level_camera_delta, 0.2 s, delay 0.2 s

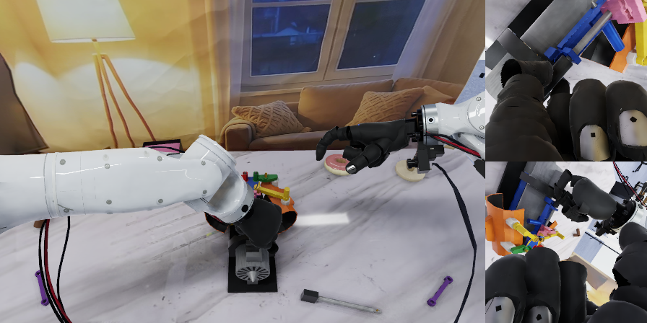R 181 389 377, -66 49 -57, 38 -44 -82, 68, tips -76 -92 192, -66 -178 208, -50 -116 104, -25 -109 113, -14 -106 108. L 16 547 332, -20 95 22, 98 21 2, 10, tips -14 126 204, -5 133 199, -23 116 122, -2 109 119, 11 106 111. Camera 703, -1 70 71, 100 2 0

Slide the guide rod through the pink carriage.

R449512511475510482502i500500500r500500500 L500500502500500500490t500500500i500500500
